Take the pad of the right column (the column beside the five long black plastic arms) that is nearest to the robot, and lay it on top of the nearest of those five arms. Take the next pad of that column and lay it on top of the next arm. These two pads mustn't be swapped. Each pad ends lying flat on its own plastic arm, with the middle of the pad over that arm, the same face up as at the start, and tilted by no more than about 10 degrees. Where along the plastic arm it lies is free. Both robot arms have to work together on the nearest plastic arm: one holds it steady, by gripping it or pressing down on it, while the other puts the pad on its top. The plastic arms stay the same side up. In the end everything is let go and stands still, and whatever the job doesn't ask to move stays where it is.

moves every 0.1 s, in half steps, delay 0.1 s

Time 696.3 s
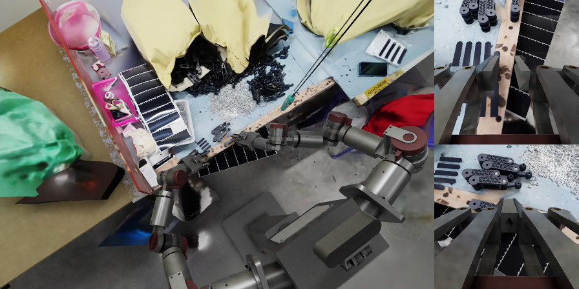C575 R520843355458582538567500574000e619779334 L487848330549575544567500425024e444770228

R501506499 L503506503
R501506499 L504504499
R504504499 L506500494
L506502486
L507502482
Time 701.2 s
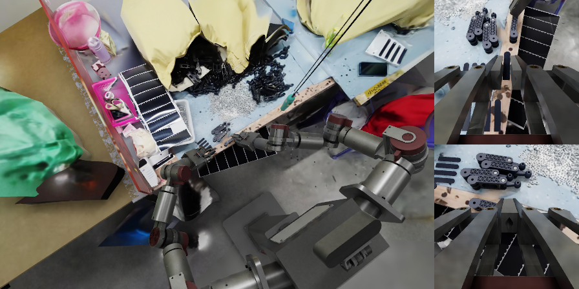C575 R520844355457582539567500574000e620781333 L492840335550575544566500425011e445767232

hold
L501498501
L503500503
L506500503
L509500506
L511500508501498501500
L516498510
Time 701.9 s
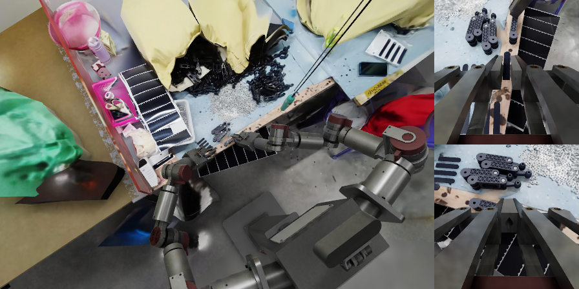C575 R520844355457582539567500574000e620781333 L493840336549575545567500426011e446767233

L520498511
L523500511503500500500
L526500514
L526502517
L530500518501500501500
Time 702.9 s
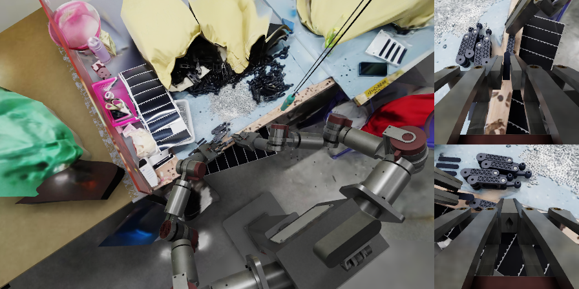C575 R520844355457582539567500574000e620781333 L505842344547574547567504426011e455766239

L527500515
L523502514
L520502511503500500500
L518500510
L514500508
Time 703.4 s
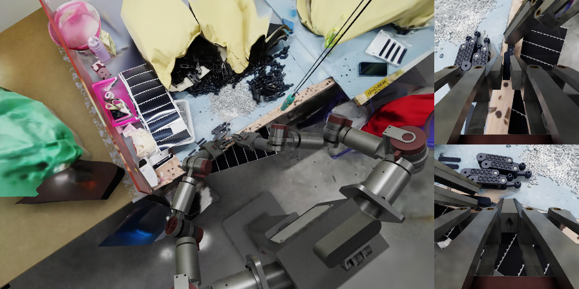C575 R520844355457582539567500574000e620781333 L511842347547574548567506426011e461765242

L511502506
L507502504
L504504501
L503502500
L501502501
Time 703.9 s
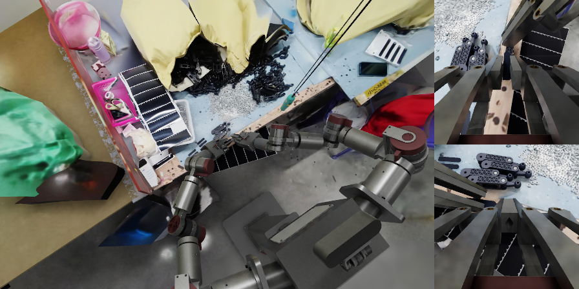C575 R520844355457582539567500574000e620781333 L512843348546574548567506426011e463765243

hold
Le492494503
Le490494502
hold
hold
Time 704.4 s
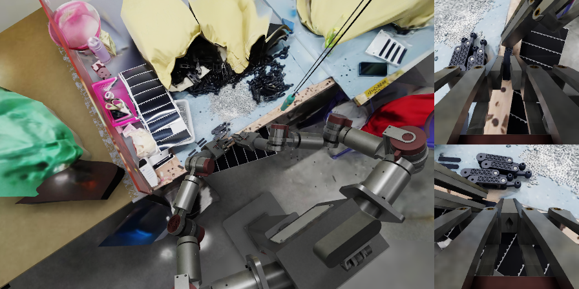C575 R520844355457582539567500574000e620781333 L512844348547574548567506426011e462764243

hold
hold
hold
hold
hold
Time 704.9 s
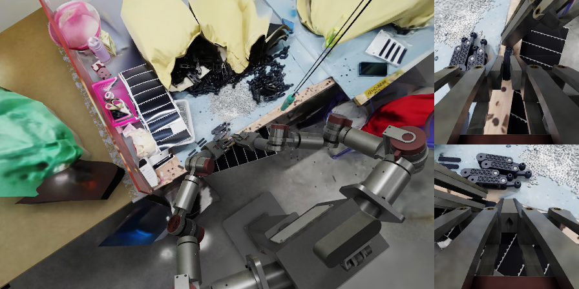C575 R520844355457582539567500574000e620781333 L512844348546574548567506426011e462764243

R501502499500500500490 L500500500501500501513
R503500500 L500500500501500501513
R501500501 L500500500499500501509
hold
hold
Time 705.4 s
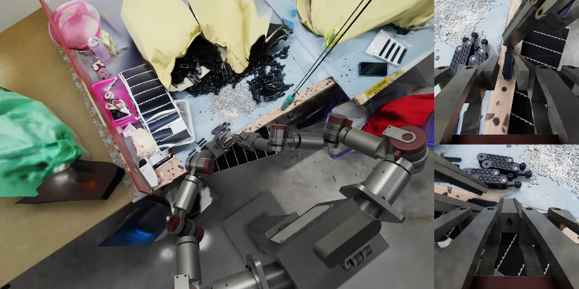C575 R520844355457581539567500574000e620781333 L512843348546574549568506427022e462764243

hold
hold
L500498500
L499494501
L497488503
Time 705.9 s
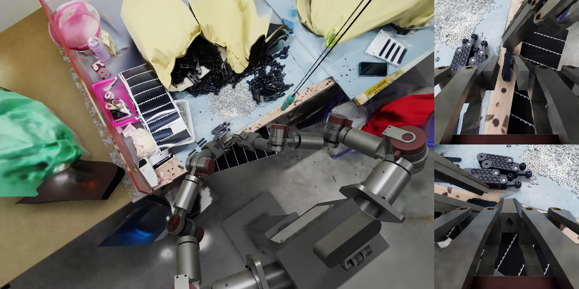C575 R520844355457581539567500574000e620781333 L513843348546574548568506426022e462763243

L496482504
L484480496500498500500
R499498501 L473482488499496499500
R499496501 L447496476499494499500
R496494501 L432502470497494497500
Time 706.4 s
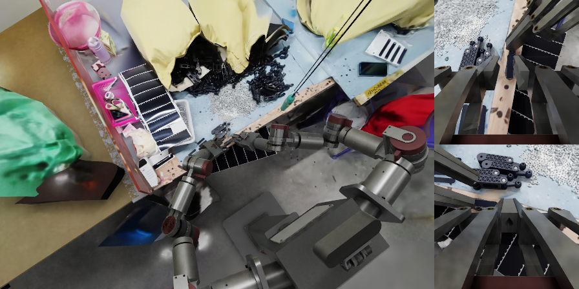C575 R520844355457582539567500574000e620781333 L509838347546574549569505428022e457764241

R496492501 L418510464494492497500
R497492503 L416510463496492496500
R497492503 L430522468496492496500
R494490503 L443534475496492496500
R499480501 L470532485
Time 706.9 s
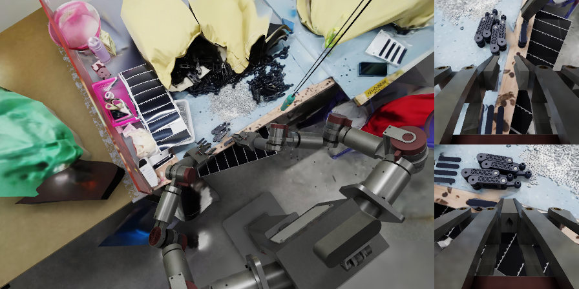C575 R520843355458582539567499574000e620780333 L491842339545574549573501432022e445767232

R503470500e501502496 L489528492
R524468484e515512493 L500518497
R546472470 L501512499
R553478463 L499510499
R553482463 L499508499
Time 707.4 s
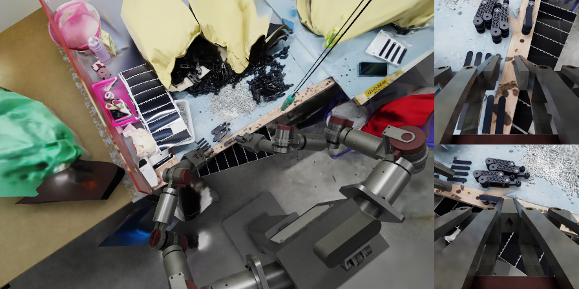C575 R525836350457582538566500575000e622782332 L488847338545574549574500433022e445769231

R538488473 L500504500
R524494484
R511496494
R504498499
hold
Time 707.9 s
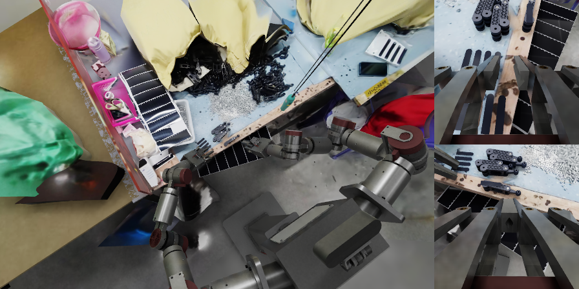C575 R532833344457582538566500575000e626784331 L488848337545574549574500433022e446769231

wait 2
L500504500
L500506500
L501506501
L501508501
L504506496
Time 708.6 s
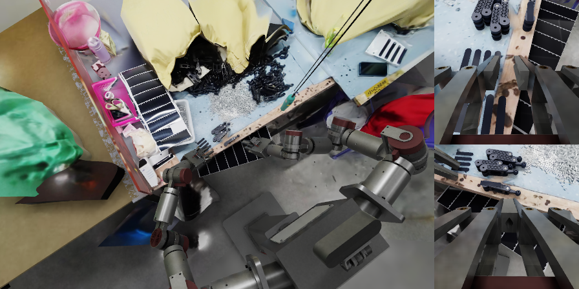C575 R532833344457582538566500575000e626784331 L488849338545574550574500433022e446769231

L506502491
L508502486
L508502483
L505504483
L501504487
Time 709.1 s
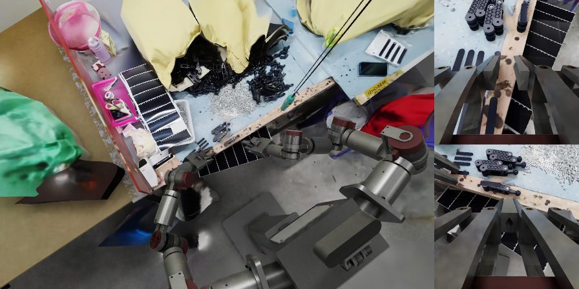C575 R532833344457582538566500575000e626784331 L491849336546574550574499433022e445770229

L499498496
L496492501
L492488511
L487486519
L492494517
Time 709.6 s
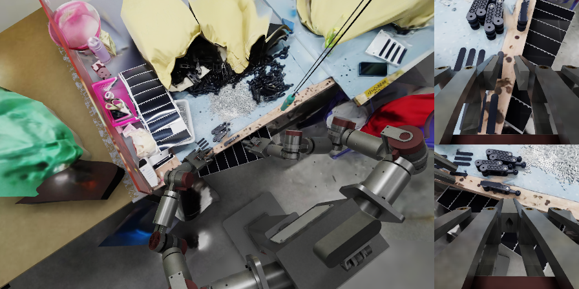C575 R532833344457582538566500575000e626784331 L489847336545574549574500433022e445770229

L496504513
L499508507
L501508504
L501508501
L500506500
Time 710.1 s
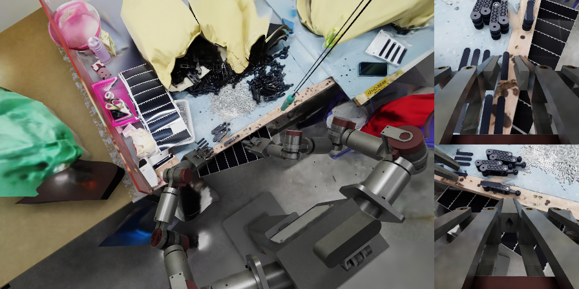C575 R532833344457582538566500575000e626784331 L488849338545574549574500433022e446769231

hold
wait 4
L501500501
L500500500499500501495
L501500499499500501495
L501498501500500500493
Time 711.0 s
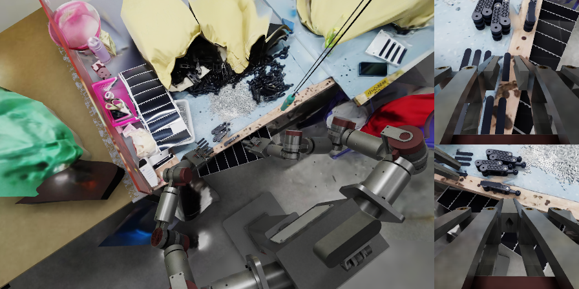C575 R532833344457582538566500575000e626784331 L488849338545574549574500433020e447769232

L500500500500500500493
L500500500500500500493
L500500500500500500495
hold
hold
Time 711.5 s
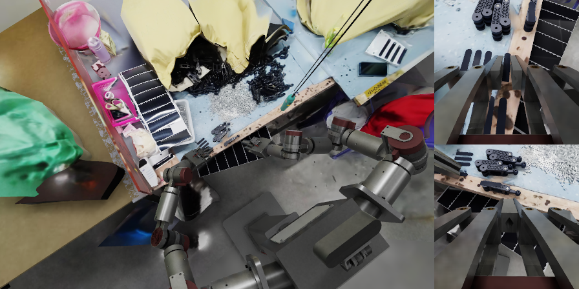C575 R532833344457582538566500575000e626784331 L488849338545574550574500433011e447769232

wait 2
L500498500
L499498499
L497494500
L496488504
L499482507
L500478508
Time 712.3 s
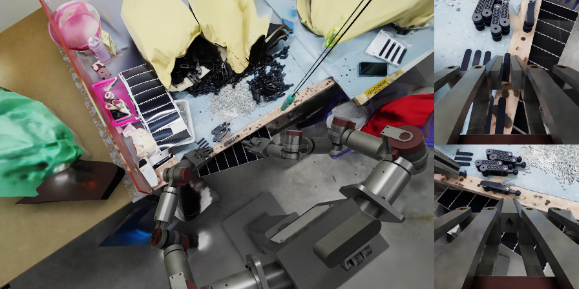C575 R532833344457582538566500575000e626784331 L488848338545574549574499433011e446768232

L503476508
L507476510
L510478510501498501500
L510480510
L507486507
